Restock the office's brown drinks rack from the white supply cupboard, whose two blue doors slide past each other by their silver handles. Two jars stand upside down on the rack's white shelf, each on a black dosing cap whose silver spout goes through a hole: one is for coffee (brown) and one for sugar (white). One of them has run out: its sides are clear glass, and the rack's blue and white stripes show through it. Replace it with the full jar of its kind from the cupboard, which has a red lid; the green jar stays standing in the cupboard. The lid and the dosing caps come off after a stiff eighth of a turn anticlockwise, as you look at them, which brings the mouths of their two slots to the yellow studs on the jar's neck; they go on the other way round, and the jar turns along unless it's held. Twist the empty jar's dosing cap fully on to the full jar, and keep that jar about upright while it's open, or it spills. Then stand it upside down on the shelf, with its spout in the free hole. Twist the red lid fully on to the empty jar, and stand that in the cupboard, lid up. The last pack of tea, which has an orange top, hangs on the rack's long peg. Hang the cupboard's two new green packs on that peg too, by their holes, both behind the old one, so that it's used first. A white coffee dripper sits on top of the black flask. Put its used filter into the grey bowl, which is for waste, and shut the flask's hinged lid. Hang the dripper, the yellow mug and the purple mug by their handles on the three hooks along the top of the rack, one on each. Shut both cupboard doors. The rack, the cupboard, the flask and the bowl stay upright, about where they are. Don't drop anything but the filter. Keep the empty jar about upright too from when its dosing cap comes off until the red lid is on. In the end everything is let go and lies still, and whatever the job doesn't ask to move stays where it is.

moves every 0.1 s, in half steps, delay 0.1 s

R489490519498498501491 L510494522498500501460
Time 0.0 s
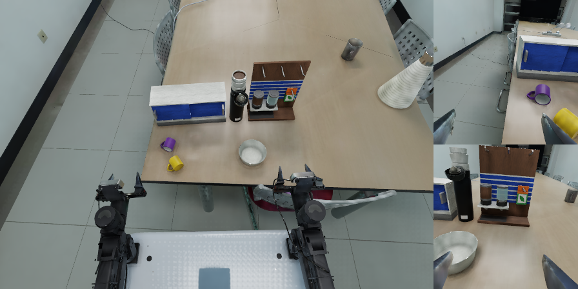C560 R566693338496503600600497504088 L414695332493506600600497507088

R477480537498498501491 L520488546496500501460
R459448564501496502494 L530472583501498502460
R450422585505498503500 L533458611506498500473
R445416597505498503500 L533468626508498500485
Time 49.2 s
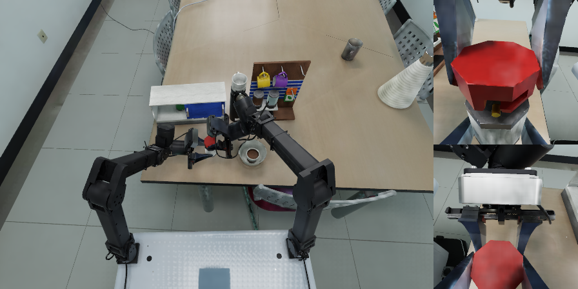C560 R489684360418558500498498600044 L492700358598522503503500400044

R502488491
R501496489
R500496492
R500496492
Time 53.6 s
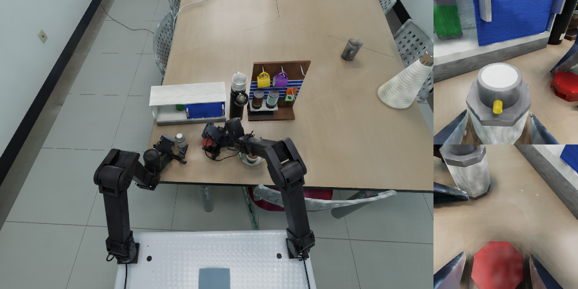C560 R483729385424557530537500593063 L457726384550522584586500449062

hold
R511488495 L492488486
R523474492 L482480472
R547450490502504501500 L480456447502504499500
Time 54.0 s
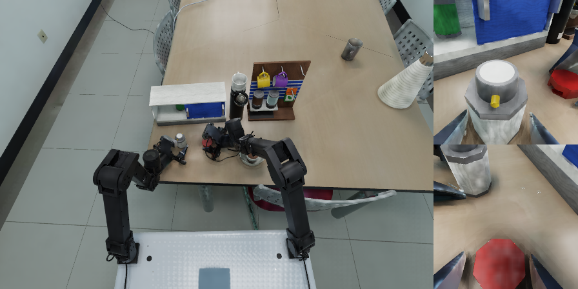C560 R484729383424558529537501593063 L455725381551523583585499448062

R564432492505508505500 L486440431502508501500
R590438512511526510500 L516422419502520501500
R605450529516542512500 L538416416501528502500
R617454544522556515500 L559412417499538502500
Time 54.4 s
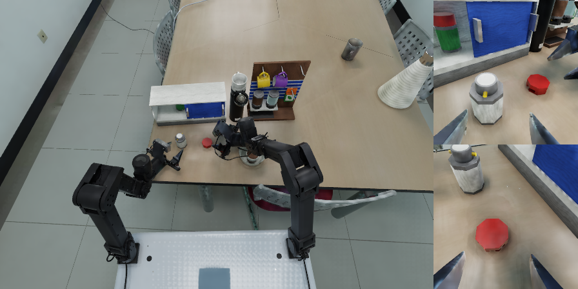C560 R500720384428554543550498586063 L457709368559519579580500440062

R619448552525560516500 L566418419497542503500
R619444554527560518500 L577424429495550503500
R621446553525560518500 L583426437497556503500
R623448551525562518500 L577448462497552503500
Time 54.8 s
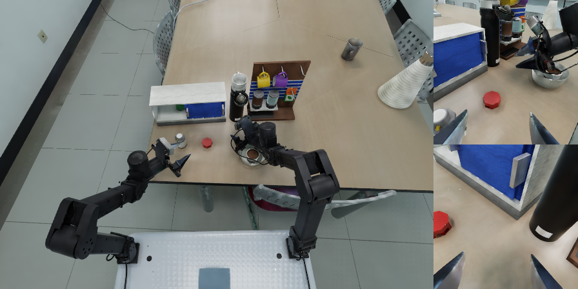C560 R524713393447540575579493560063 L470691355579519558559501419062

R622446549525562518500 L566470483497546503500
R624444548527562516500 L538492494497526503500
R626444546527562516500 L515502494499512502500
R616452549524556514500 L503504495
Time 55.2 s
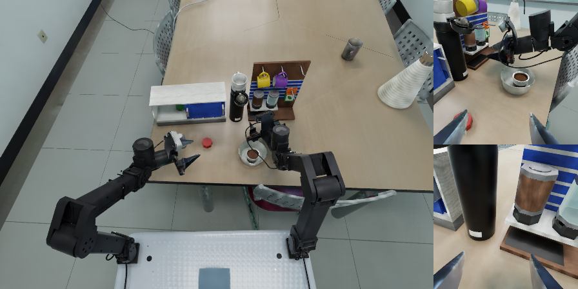C560 R546705401477524594597495525063 L478687353589520541542500409062

R606466551520550515500
R565484551513532509500
R527492549509514504500
R508498529504504501500
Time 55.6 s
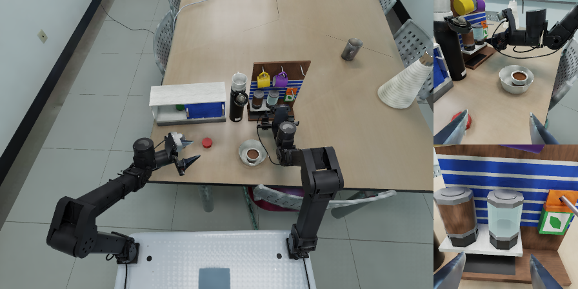C560 R560703411498515599600499502063 L478687353589520541542500409062

R501496512
R501490504
R501490504
R501492504
R501492504
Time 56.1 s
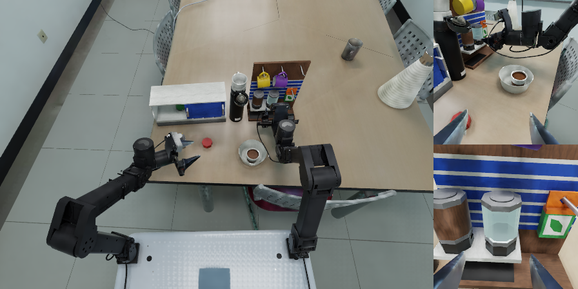C560 R560703412498515599600500502063 L478687353589520541541500409062

R501494502
hold
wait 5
R501502510500500500495
R502504522500502500495
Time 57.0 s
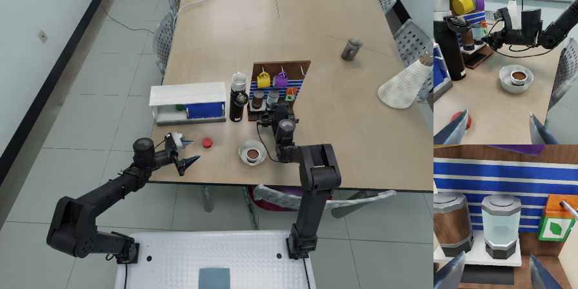C560 R560702413498514599600500502062 L479687353589520541541500409062

R499510537
R502516547
R500516548498502501500
R501514543
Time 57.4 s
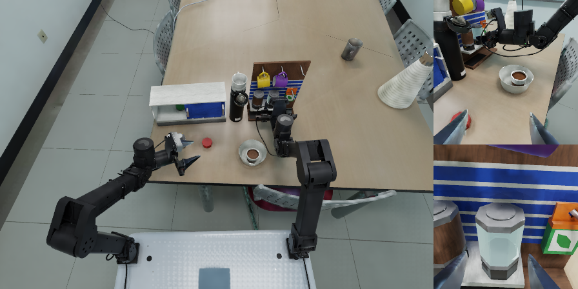C560 R559703421499513599600500501059 L479687353589520541541500409062

R500510533
R502510524
R502510514
R502508506
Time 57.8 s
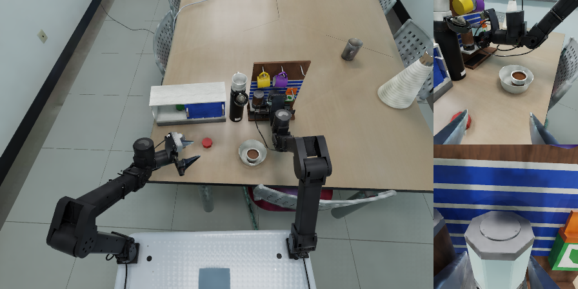C560 R559704427499513599600500501059 L479687353589520541541500409062

R502506499
R502504499
R502504499
R502506499
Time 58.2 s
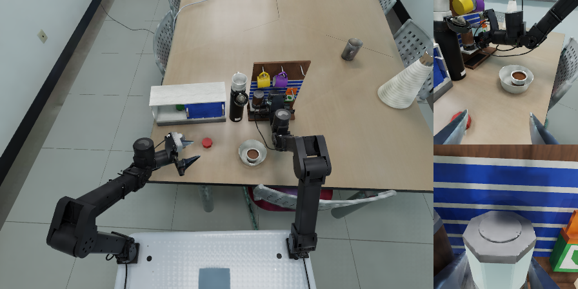C560 R559704427499513599600500501059 L479687353589520541541500409062

R502504499
hold
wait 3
R504500499500502500474
R506500498500502500474
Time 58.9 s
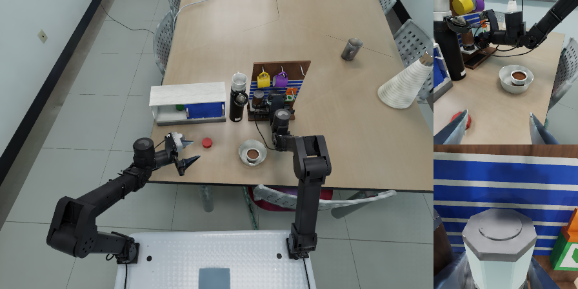C560 R559705427499514599600500501049 L479687353589520541541500409062

R504500499500502500484
R502500499500500500490
R500484500500500500489
R501470502500500500489
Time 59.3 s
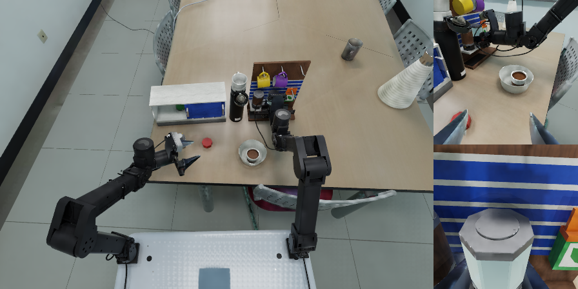C560 R559705427499514599600500501044 L479687353589520541541500409062

R501454502
R501440502
R499446502506500500490
R499462502506500500490
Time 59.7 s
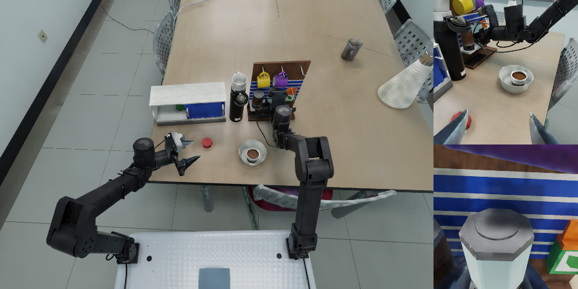C560 R559700427499516599600500501044 L479687353589520541541500409062

R500478500
R500480500
R499476482506500500490
R501476463506500500490
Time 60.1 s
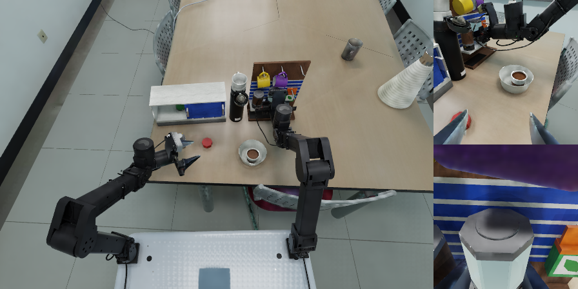C560 R559700426500518598600500500044 L479687353589520541541500409062

R502480435508500500490
R501492415
R486484413509490479490
R469476419515480461490
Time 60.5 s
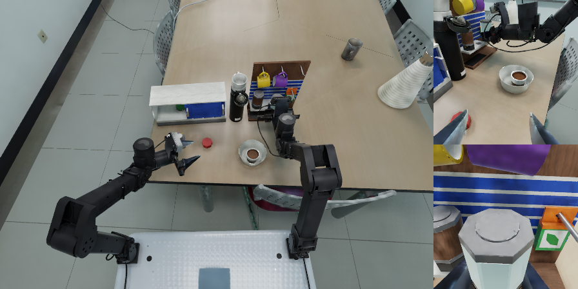C560 R560699411500517599600497500044 L479687353589520541541500409062

R441462433524464432490
R425456441529454412490
R415454442536450398490
R415458442541450394490
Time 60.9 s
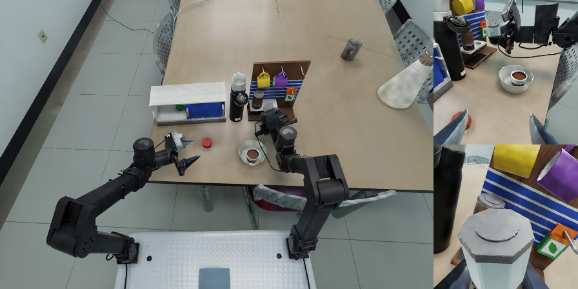C560 R549694399480508598584451521044 L479687353589520541541500409062

R414462440550452396490
R416464439554454399490
R416466437563456401490
R416468437570456403490
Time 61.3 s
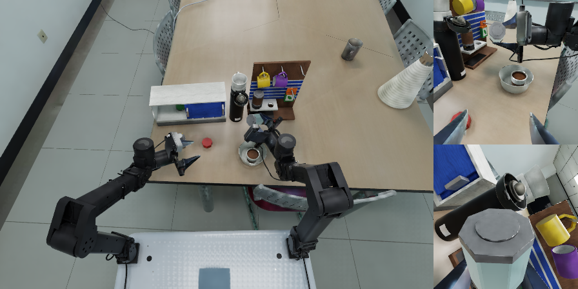C560 R534689389455501589532407517044 L479687353589520541541500409062

R417472435575460408490
R417474435581462413490
R419476434589464419490
R419480434593464422490
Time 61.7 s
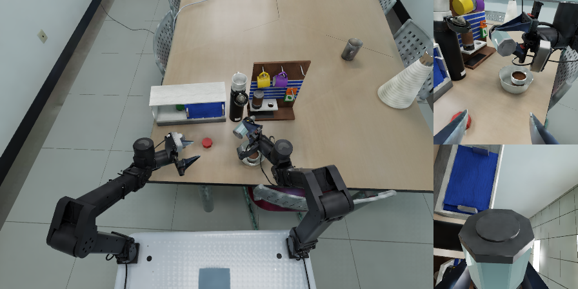C560 R519685377432494573480406474044 L479687353589520541541500409062

R420486432599468429490
R420490432601470435490
R421492434605472442490
R421490434610472445490
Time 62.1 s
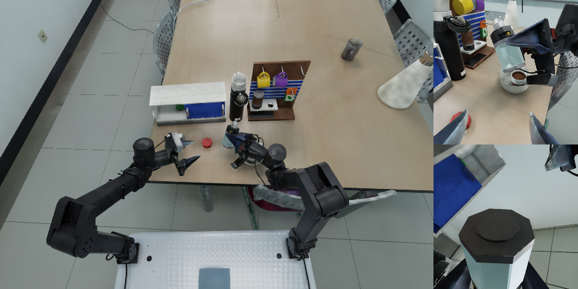C560 R504683366415489551460450423044 L479687353589520541541500409062

R424496454590478458490
R427500471569484470490
R443508494537494484490
R458510505517498494490
